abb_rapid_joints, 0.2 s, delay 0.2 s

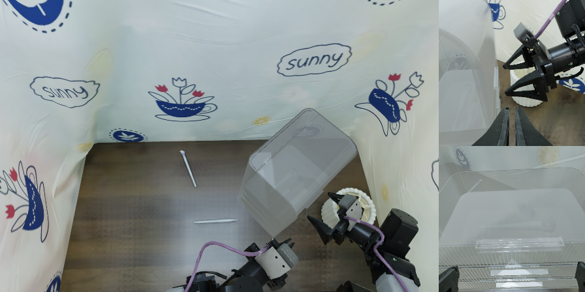R joints -25 49 19 -14 -60 -39, 245 -266 170, 70 63 -35, 66 -75 -2, 90. L joints -82 88 49 26 -27 -6, 139 -132 264, 57 -80 -19, -81 -58 0, 5. Camera 60 40 938, 45 -3 -89, -3 -100 2
T_ROB_R: MoveAbsJ [-25.5,48.8,18.6,-13.9,-60.0,-39.1], vmax, fine, tool0;
T_ROB_R: g_MoveTo 89.6;
T_ROB_L: MoveAbsJ [-82.0,87.8,49.5,25.9,-27.5,-5.6], vmax, fine, tool0;
T_ROB_L: g_MoveTo 4.6;

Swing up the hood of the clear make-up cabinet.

T_ROB_R: MoveAbsJ [-21.2,50.7,14.4,3.1,-57.9,-29.1], vmax, fine, tool0;
T_ROB_L: g_MoveTo 4.8;
